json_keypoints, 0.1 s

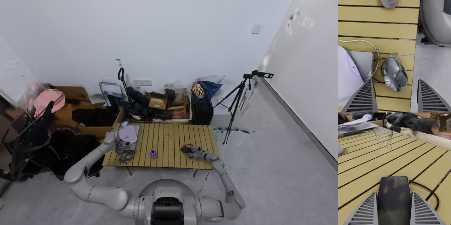R 556 -208 25, 53 59 -61, 75 -67 0, 75. L 468 403 142, 7 0 -100, -100 -5 -7, 96. Camera -103 10 1340, 67 -2 -74, 0 -100 2
{"right": {"points": [493.3, -279.3, 98.1, 520.9, -176.7, 24.9, 591.7, -240.0, 24.4]}, "left": {"points": [459.5, 402.8, 262.0, 410.6, 399.8, 138.0, 526.3, 405.4, 146.6]}}

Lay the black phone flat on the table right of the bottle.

{"right": {"points": [493.1, -279.2, 94.6, 511.3, -168.3, 21.2, 600.8, -248.3, 20.7]}, "left": {"points": [459.8, 403.0, 262.0, 409.8, 399.8, 138.1, 527.1, 405.5, 146.6]}}
